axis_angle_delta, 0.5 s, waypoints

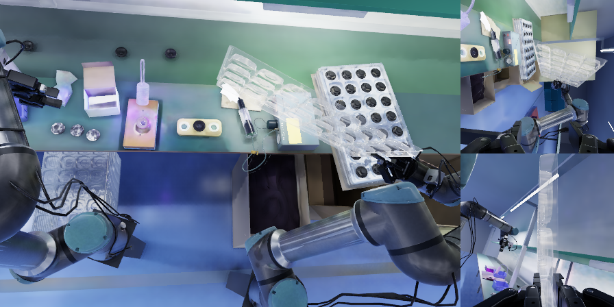R 472 -421 377, 6 97 22, 95 -12 29, 19. L 277 468 419, 19 -95 -24, 3 -23 97, 60. Camera -2 20 1180, 36 -3 -93, 30 -94 14

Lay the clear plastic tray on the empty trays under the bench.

right position: -3.4 17.6 -1.2; rotation: 0.04 0.94 0.33 59.8; gripper: 0.0
left position: 0.1 0.4 0.2; rotation: -0.48 0.61 0.63 2.1; gripper: 6.0
